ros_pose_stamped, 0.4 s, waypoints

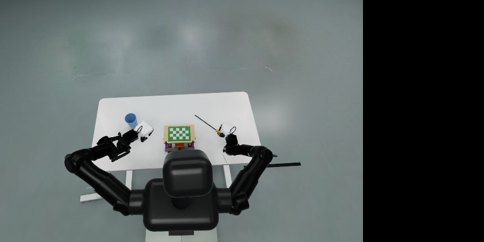R 487 -265 53, 34 61 -71, 91 -42 8, 15, tips -45 125 183, -48 164 202, -49 123 148, -68 130 138, -88 137 128. L 395 198 187, -11 -16 -98, 82 -58 1, 13, tips 36 116 189, 39 167 199, 43 125 148, 65 130 140, 85 134 133. Camera -90 -7 1309, 47 0 -88, -1 -100 0
right_pose: {position: {x: 0.4869, y: -0.2650, z: 0.0527}, orientation: {x: -0.771, y: -0.512, z: -0.336, w: 0.172}}
right_gripper: {position: 0.0152}
right_thumb: {thumb_x: -0.0446, thumb_y: 0.1249, thumb_z: 0.1825}
right_index: {index_x: -0.0481, index_y: 0.1640, index_z: 0.2019}
right_middle: {middle_x: -0.0492, middle_y: 0.1234, middle_z: 0.1485}
right_ring: {ring_x: -0.0683, ring_y: 0.1300, ring_z: 0.1377}
right_little: {little_x: -0.0875, little_y: 0.1368, little_z: 0.1278}
left_pose: {position: {x: 0.3951, y: 0.1980, z: 0.1865}, orientation: {x: 0.883, y: 0.458, z: -0.085, w: 0.048}}
left_gripper: {position: 0.0125}
left_thumb: {thumb_x: 0.0363, thumb_y: 0.1157, thumb_z: 0.1888}
left_index: {index_x: 0.0391, index_y: 0.1668, index_z: 0.1993}
left_middle: {middle_x: 0.0433, middle_y: 0.1250, middle_z: 0.1477}
left_ring: {ring_x: 0.0646, ring_y: 0.1302, ring_z: 0.1405}
left_little: {little_x: 0.0854, little_y: 0.1342, little_z: 0.1330}

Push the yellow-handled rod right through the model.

right_pose: {position: {x: 0.4788, y: -0.3055, z: 0.0751}, orientation: {x: -0.725, y: -0.572, z: -0.348, w: 0.161}}
right_gripper: {position: 0.0056}
right_thumb: {thumb_x: -0.0446, thumb_y: 0.1247, thumb_z: 0.1826}
right_index: {index_x: -0.0481, index_y: 0.1641, index_z: 0.2019}
left_pose: {position: {x: 0.3970, y: 0.1444, z: 0.1814}, orientation: {x: 0.887, y: 0.447, z: -0.106, w: 0.046}}
left_gripper: {position: 0.0108}
